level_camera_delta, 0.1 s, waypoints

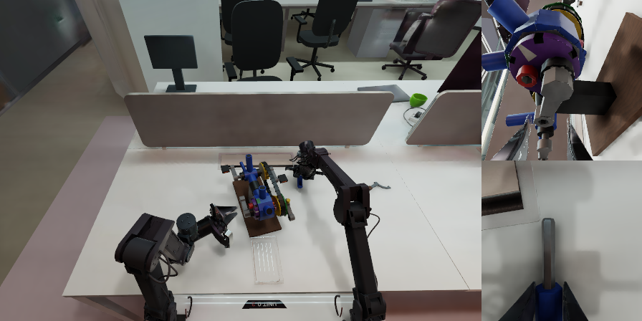R 282 869 687, -3 94 34, 99 8 -14, 23. L -19 759 440, 84 7 54, 1 99 -14, 30. Camera 890, 0 74 67, 100 0 0

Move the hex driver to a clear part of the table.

R497453496502500500477 L490487478487497491509
